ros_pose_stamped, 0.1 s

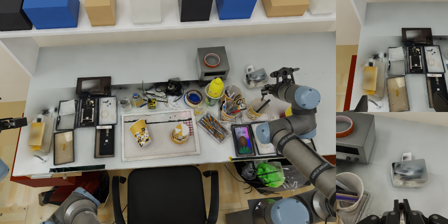R 550 -508 217, 61 1 -79, 13 -99 8, 9. L 373 508 440, 50 2 -86, 0 -100 -2, 88. Camera 5 8 1220, 41 -4 -91, -9 -100 0
right_pose: {position: {x: 0.5495, y: -0.5080, z: 0.2170}, orientation: {x: 0.943, y: 0.077, z: 0.323, w: 0.019}}
right_gripper: {position: 0.0095}
left_pose: {position: {x: 0.3732, y: 0.5083, z: 0.4404}, orientation: {x: -0.965, y: 0.000, z: -0.260, w: 0.008}}
left_gripper: {position: 0.0876}

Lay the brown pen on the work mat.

right_pose: {position: {x: 0.5381, y: -0.4742, z: 0.2848}, orientation: {x: 0.936, y: 0.150, z: 0.315, w: 0.048}}
right_gripper: {position: 0.0002}
